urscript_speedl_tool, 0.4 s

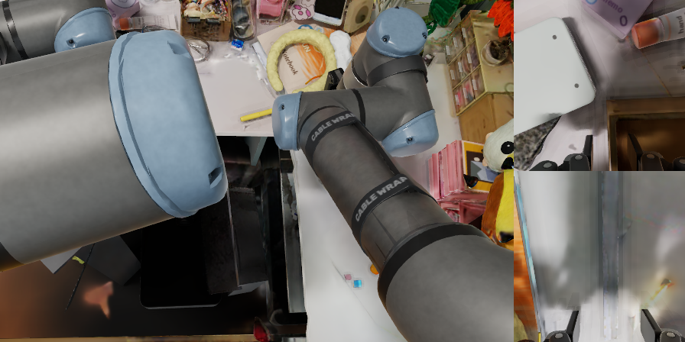R 271 852 389, 2 100 1, 41 0 -91, 57. L -191 828 478, 0 100 0, 100 0 -6, 34. Camera 867, 12 94 31, 99 -13 0

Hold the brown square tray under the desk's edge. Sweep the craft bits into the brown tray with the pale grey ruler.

speedl(in_tool([-0.001, -0.001, 0.000, 0.00, 0.00, 0.00]), a=5) # right
rq_move(236) # right
speedl(in_tool([0.002, 0.001, -0.002, -0.01, 0.00, 0.00]), a=5) # left
rq_move(254) # left
